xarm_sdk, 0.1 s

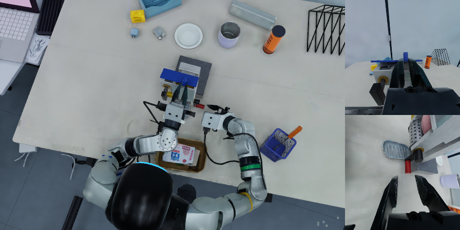R 351 -91 56, 39 67 -63, 86 -1 52, 35. L 344 2 245, 99 -1 16, -1 -100 0, 9. Camera -1 -63 1130, 27 8 -96, 26 -96 0
right.set_servo_cartesian([351.3, -91.2, 56.1, 140.7, -35.3, 114.6])
right.set_gripper_position(366)
left.set_servo_cartesian([343.9, 2.4, 245.3, -0.4, -80.7, 179.6])
left.set_gripper_position(93)

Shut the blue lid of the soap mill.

right.set_servo_cartesian([351.4, -91.5, 55.8, 140.6, -35.3, 114.7])
right.set_gripper_position(379)
left.set_servo_cartesian([341.4, 3.5, 231.0, -2.2, -79.4, 182.0])
left.set_gripper_position(41)
